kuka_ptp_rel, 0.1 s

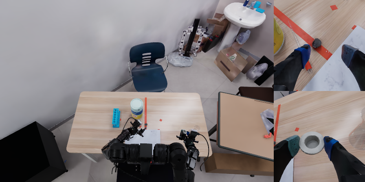R joints -43 15 37 118 49 18 -31, 215 -287 196, 87 4 -49, -13 -94 -30, 37. L joints -13 -27 50 67 -26 -17 -2, 302 20 67, 54 -69 -48, -76 -64 7, 48. Camera -186 32 1369, 54 3 -84, 3 -100 -2

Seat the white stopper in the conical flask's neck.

R: PTP_REL {A1 -0.07, A2 -0.14, A3 0.54, A4 -1.20, A5 -1.39, A6 0.94, A7 2.03}
R: GRIP(29.7)
L: PTP_REL {A1 -0.87, A2 0.42, A3 0.29, A4 -0.39, A5 0.05, A6 0.00, A7 1.40}
L: GRIP(47.4)
